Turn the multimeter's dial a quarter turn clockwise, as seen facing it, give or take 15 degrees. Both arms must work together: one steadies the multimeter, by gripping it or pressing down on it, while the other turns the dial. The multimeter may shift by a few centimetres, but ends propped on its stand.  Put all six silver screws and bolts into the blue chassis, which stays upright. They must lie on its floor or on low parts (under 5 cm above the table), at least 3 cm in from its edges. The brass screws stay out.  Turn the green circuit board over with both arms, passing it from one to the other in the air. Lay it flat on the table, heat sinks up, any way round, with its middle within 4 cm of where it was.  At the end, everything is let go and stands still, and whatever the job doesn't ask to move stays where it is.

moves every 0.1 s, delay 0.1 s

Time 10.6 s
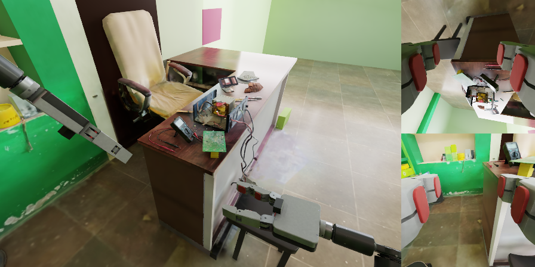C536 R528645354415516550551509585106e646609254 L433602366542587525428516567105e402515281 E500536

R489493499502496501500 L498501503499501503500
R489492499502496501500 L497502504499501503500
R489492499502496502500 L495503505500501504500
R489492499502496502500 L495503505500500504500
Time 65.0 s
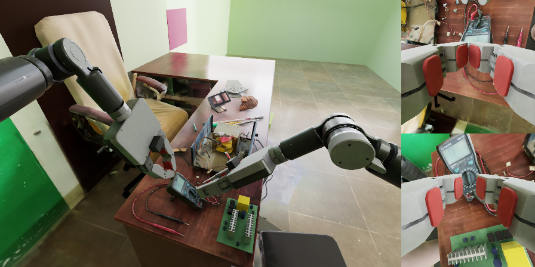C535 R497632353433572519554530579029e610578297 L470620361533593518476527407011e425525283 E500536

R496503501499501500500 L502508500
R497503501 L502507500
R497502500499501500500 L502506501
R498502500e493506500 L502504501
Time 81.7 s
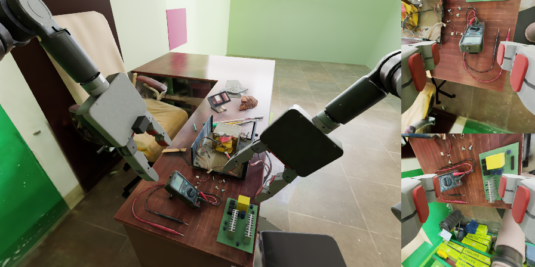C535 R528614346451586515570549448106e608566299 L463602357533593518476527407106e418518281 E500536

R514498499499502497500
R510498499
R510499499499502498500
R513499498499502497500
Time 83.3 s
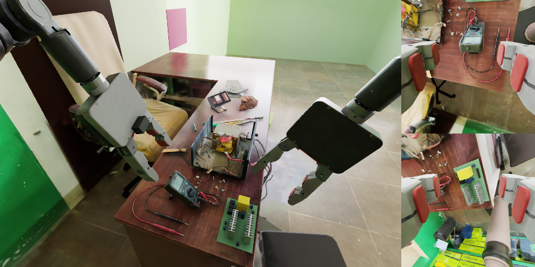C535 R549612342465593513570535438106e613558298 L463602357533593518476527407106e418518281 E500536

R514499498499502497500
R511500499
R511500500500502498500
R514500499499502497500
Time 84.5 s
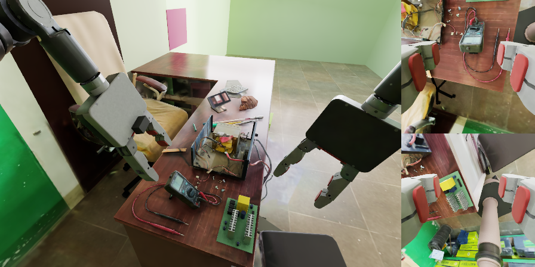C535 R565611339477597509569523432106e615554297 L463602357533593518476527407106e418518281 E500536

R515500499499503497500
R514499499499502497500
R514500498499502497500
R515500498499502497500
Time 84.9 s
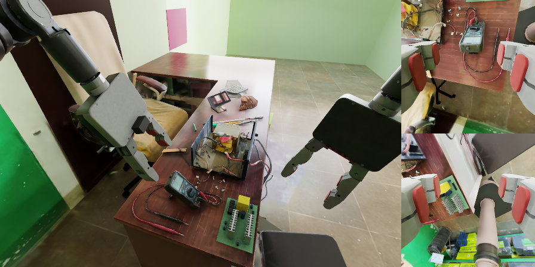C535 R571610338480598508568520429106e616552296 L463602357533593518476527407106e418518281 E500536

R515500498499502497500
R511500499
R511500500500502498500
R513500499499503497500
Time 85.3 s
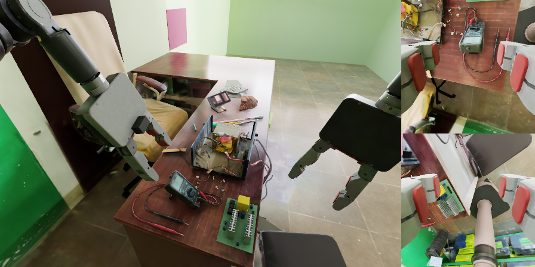C535 R576610337484598507567516428106e617551296 L463602357533593518476527407106e418518281 E500536

R514500498499503497500
R515500498499502497500
R515500498499502497500
R515500499499502497500
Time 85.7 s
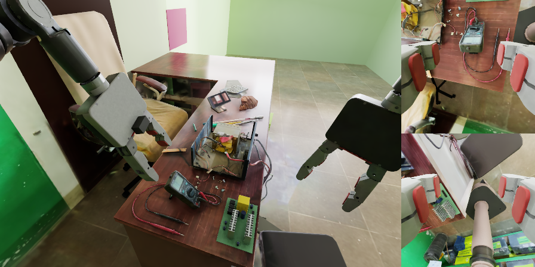C535 R581610335488599505566512426106e618550295 L463602357533593518476527407106e418518281 E500536

R514500499499502497500
R511500499500502498500
R510501499500502498500
R511502499499502497500
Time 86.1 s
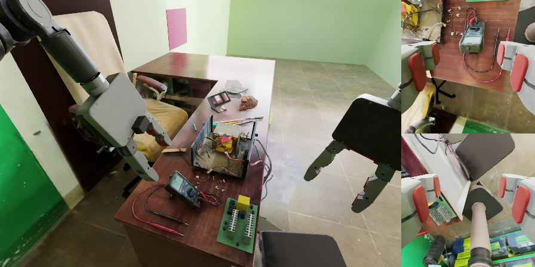C535 R586610335491600504565509424106e619549295 L463602357533593518476527407106e418518281 E500536

R510502499499502498500
R509501499500502498500
R509501499
R508502500
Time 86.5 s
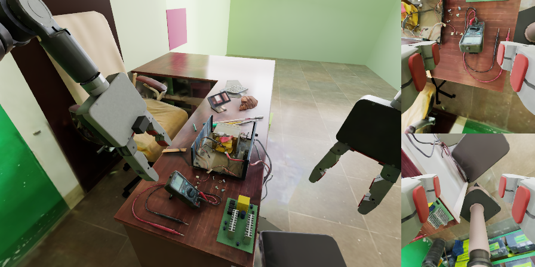C535 R590611334494600503563506423106e619548294 L463602357533593518476527407106e418518281 E500536

R507502500500501498500
R507501500
R506501500500501499500
R506501500499502499500
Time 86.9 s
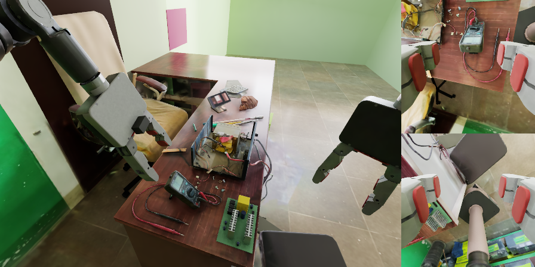C535 R593611334495600502563505423106e620548294 L463602357533593518476527407106e418518281 E500536

R505501500
R504500500
R505500500
R504501500500501498500
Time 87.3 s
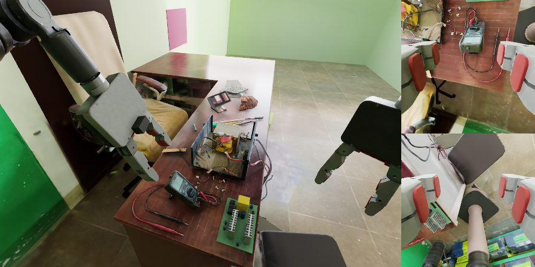C535 R594611333496600501562503422106e620548294 L463602357533593518476527407106e418518281 E500536

R504501500e497503502
R504501500
R503500500
R504499500
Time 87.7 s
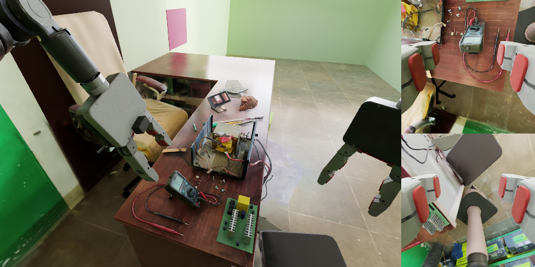C535 R596612333498600501562502421106e620549294 L463602357533593518476527407106e418518281 E500536

R503499501
R503499501500501499500
R503499500
R503499500
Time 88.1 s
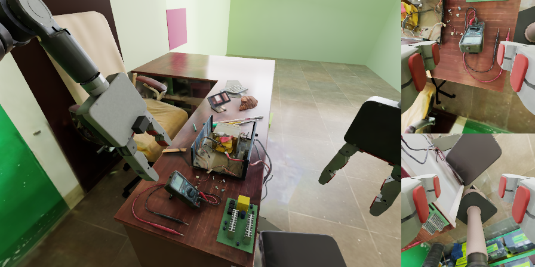C535 R597611333498600501562502421106e620548294 L463602357533593518476527407106e418518281 E500536

R503499500500501499500
R503499501
R503499501
R502500501
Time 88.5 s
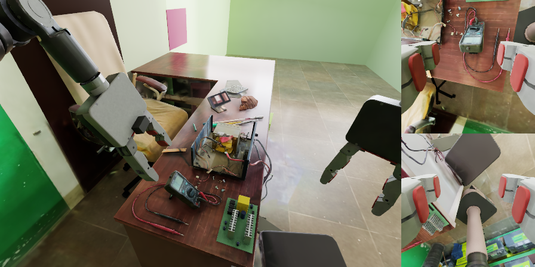C535 R597610333498600500561501421106e620548294 L463602357533593518476527407106e418518281 E500536

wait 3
B501503505
B501505511
B501507516
B501508518
B501509520
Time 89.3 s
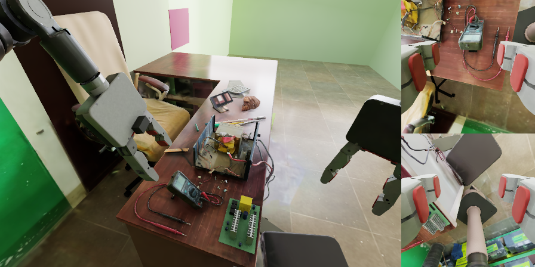C535 R602609336498600500562501422106e625547298 L467601358533593519478527406106e423517281 E500536

B502509521
B502509521
B502508521
B501508521
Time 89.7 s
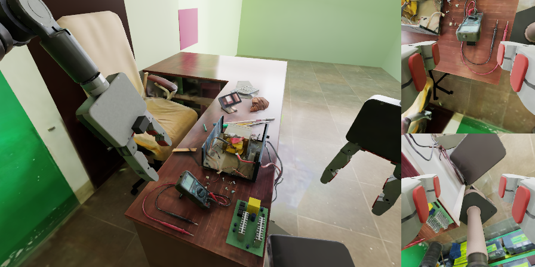C535 R603610335498600500562501421106e626547296 L469601357533593518477527406106e424517281 E500536

B501508521
B501509521
B502509521
B502509521
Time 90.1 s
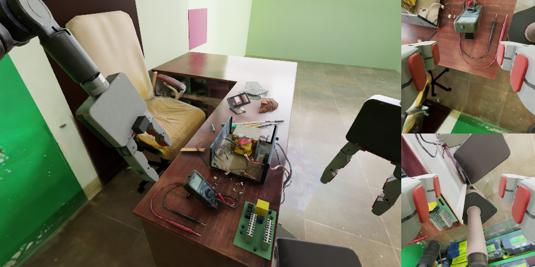C535 R607609331498600500561501420106e629546292 L473600356533593518476527407106e427517280 E500536

B502509522
B501508521
B501508521
B501508521
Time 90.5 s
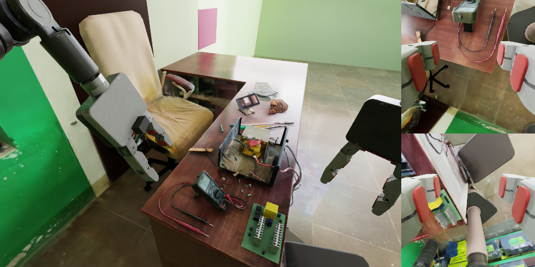C535 R602610335498600500561501421106e624547296 L467601358533593518477527407106e422517282 E500536

B502509521
B502509521
B502509521
B502509522
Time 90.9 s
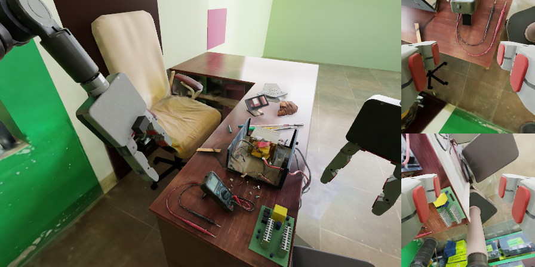C535 R603610336498600500562501422106e626547298 L468601358533593519477527406106e424517281 E500536

B501508522
B501508521
B501508521
B502509521
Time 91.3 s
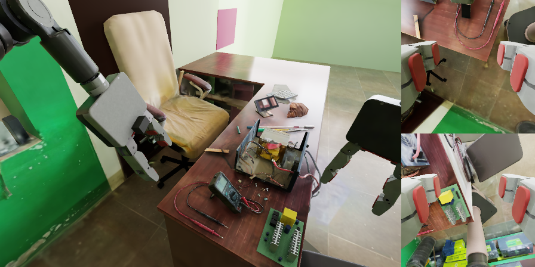C535 R602608332498600500561501421106e624545294 L467599356533593518476527407106e422516280 E500536

B502509521
B502509521
B502508521
B502508521
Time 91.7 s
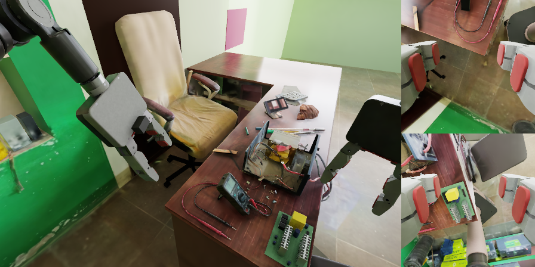C535 R604607334498600500562501422106e626545295 L469599356533593519477527406106e425515279 E500536

B503508521
B504507521
B504507521
B505506522
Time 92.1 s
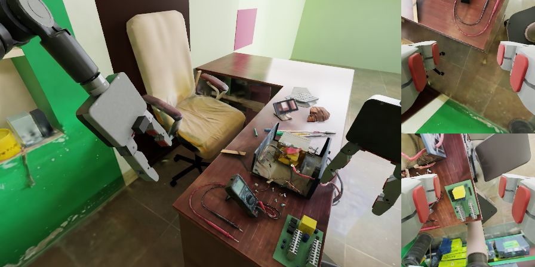C535 R602610334498600500562501422106e625547296 L467601356533593519477527406106e423518280 E500536

B505506521
B505506521
B505506521
B505506521
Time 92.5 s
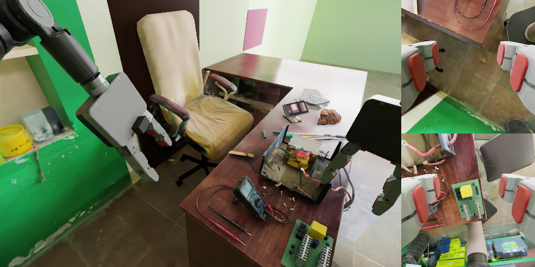C536 R606606335498600500562501422106e629543296 L471597356533593519478527406106e427514279 E500536

B505506521
B505506521
B506506521
B506505522
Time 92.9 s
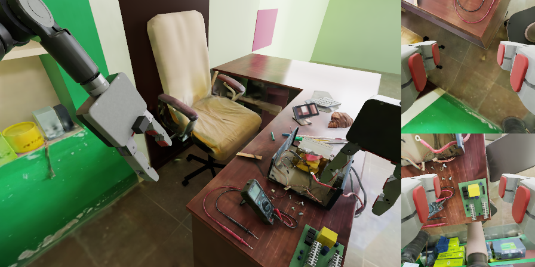C535 R599607334498600500561501421106e621544295 L465598358533593518476527407106e420515282 E500536

B506505522
B505506521
B505506521
B505506521
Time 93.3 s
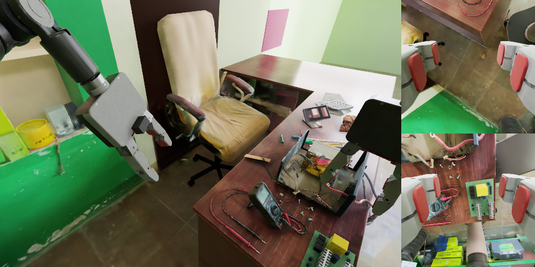C535 R598612335498600500561501421106e620549297 L463603358533593518477527407106e419520282 E500536

B505506521
B505506521
B506506521
B506506521
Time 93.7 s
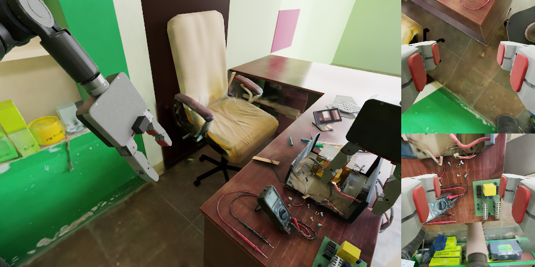C535 R603609333498600500562501422106e626546294 L468601355533593518477527406106e424517278 E500536

B506506521
B505506521
B505506522
B505505521
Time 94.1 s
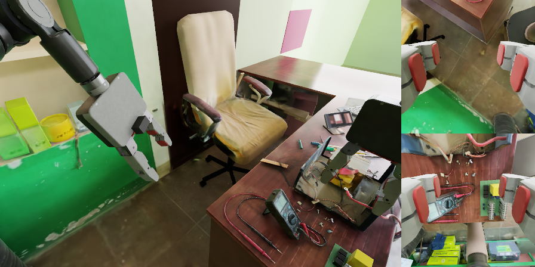C535 R602609333498600500561501421106e624546294 L467600357533593518476527407106e422517281 E500536

B505505521
B506505521
B506506521
B506506521
